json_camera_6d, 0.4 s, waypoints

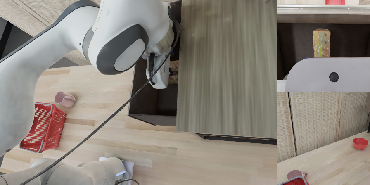R 90 -88 544, 40 29 87, 11 -96 27, 51. Camera 869, -40 -30 -87
{"arm": {"position": [0.090, -0.088, 0.544], "rotation": [-0.910, 0.007, 0.415, 0.114, -0.957, 0.267], "gripper": 0.051}}

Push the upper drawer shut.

{"arm": {"position": [0.034, -0.114, 0.475], "rotation": [-0.887, 0.025, 0.461, 0.114, -0.956, 0.271], "gripper": 0.052}}
